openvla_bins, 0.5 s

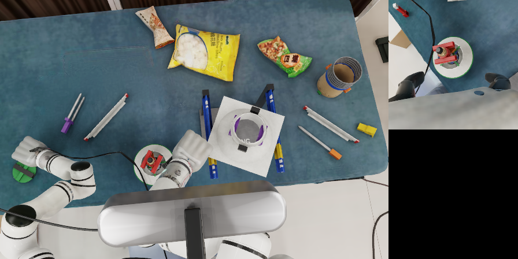R -52 65 894, -49 16 86, 54 -72 44, 89, tips -2 79 137, -11 158 146, -18 69 92, -34 75 80, -50 77 69. L -496 75 1111, 8 8 99, -89 -45 10, 33, tips -1 96 121, 17 127 146, 21 69 88, 37 74 78, 53 78 69. Camera 1119, 0 -23 -97

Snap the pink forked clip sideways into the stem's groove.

166 115 86 134 122 155 232 128 128 128 128 128 128 128 128 128 128 128 128 128 128 128 129 129 138 128 128 129 33 127 131 124 128 120 126 128 128 128 128 128 128 128 128 128
